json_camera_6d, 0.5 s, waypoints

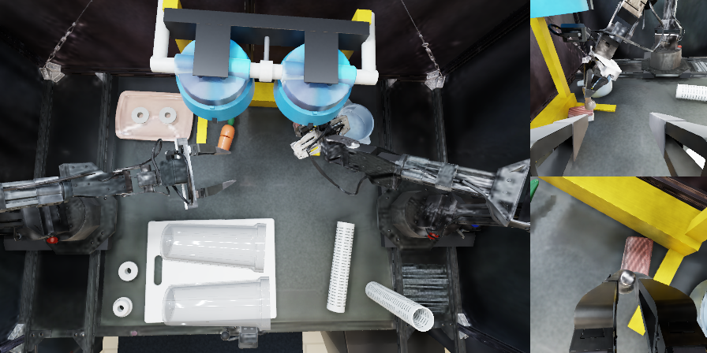R 105 -136 782, -35 -42 84, 86 -50 11, 14. L -84 -21 652, 94 -15 32, 17 99 -4, 61. Camera 856, 5 -14 -99
{"right": {"position": [0.105, -0.136, 0.782], "rotation": [-0.378, -0.755, -0.535, 0.857, -0.504, 0.106], "gripper": 0.014}, "left": {"position": [-0.084, -0.021, 0.652], "rotation": [0.305, -0.086, -0.948, 0.168, 0.985, -0.035], "gripper": 0.061}}

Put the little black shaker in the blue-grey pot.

{"right": {"position": [0.169, -0.127, 0.780], "rotation": [-0.417, -0.752, -0.510, 0.834, -0.540, 0.114], "gripper": 0.000}, "left": {"position": [-0.084, -0.021, 0.651], "rotation": [0.305, -0.087, -0.948, 0.169, 0.985, -0.036], "gripper": 0.061}}
